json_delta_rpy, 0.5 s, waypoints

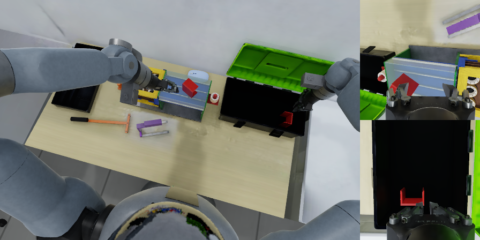R 571 -400 93, 0 0 -100, 100 -2 0, 14. L 455 136 229, 29 -35 -89, 5 93 -36, 70. Camera 124 8 948, 30 8 -95, 25 -97 0

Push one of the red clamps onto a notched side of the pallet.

{"right": {"position": {"x": -0.3, "y": 0.5, "z": -0.2}, "grip": 0.14}, "left": {"position": {"x": 18.9, "y": -55.4, "z": 37.7}, "rotation": {"roll": 21.0, "pitch": 1.7, "yaw": -27.0}}}
